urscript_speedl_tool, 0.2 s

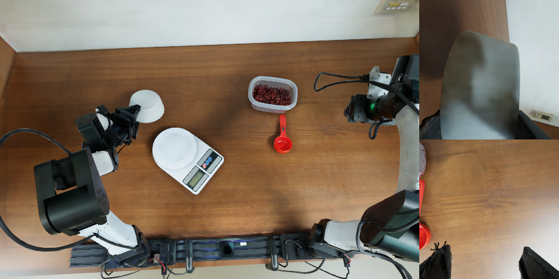R 399 660 358, 3 92 38, 99 2 -12, 45. L -236 777 421, 39 39 84, 19 -92 34, 51. Camera 864, 0 92 39, 100 0 0

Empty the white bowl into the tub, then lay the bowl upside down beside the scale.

speedl(in_tool([0.000, 0.000, 0.000, 0.00, 0.00, 0.00]), a=5) # right
rq_move(131) # right
speedl(in_tool([0.000, -0.022, 0.010, 0.00, 0.00, 0.00]), a=5) # left
rq_move(136) # left
